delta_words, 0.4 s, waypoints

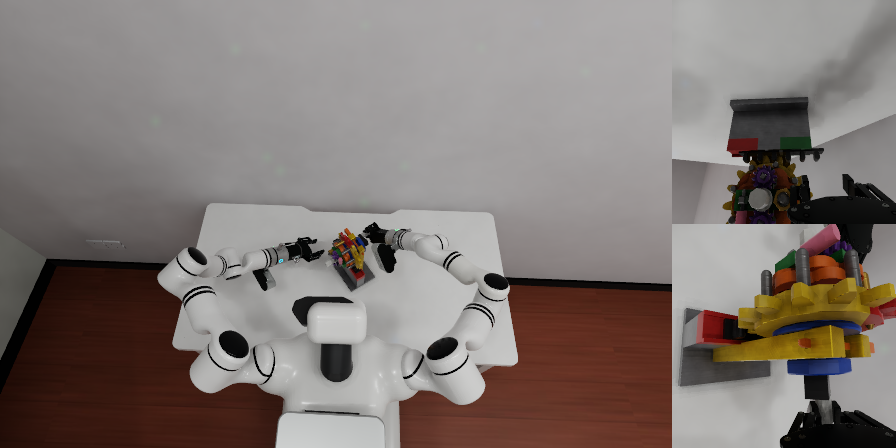R 90 1215 664, -51 70 50, -38 -71 60, 17. L -85 1214 613, 72 52 45, -53 1 85, 44. Camera 1373, -1 87 50, 100 2 0

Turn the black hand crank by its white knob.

R left 2 up 19 away 3 tipaway 0 close 17 L right 1 tipaway 0 close 1
